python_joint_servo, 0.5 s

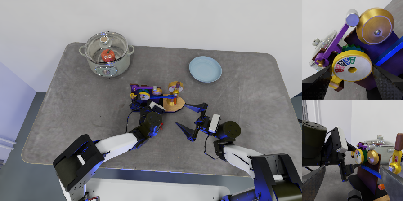R joints 9 97 29 78 -58 6, 334 -101 186, 39 92 7, 92 -39 0, 87. L joints -46 111 58 35 -56 31, 428 68 140, 96 19 -21, -1 -71 -71, 62. Camera 67 23 820, 46 1 -89, 5 -100 1
right.servo_j([0.153, 1.699, 0.512, 1.356, -1.019, 0.105])
right.gripper.move(0.087)
left.servo_j([-0.810, 1.941, 1.010, 0.616, -0.980, 0.542])
left.gripper.move(0.062)

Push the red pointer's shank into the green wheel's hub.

right.gripper.move(0.088)
left.servo_j([-0.855, 1.896, 0.971, 0.580, -1.013, 0.510])
left.gripper.move(0.069)
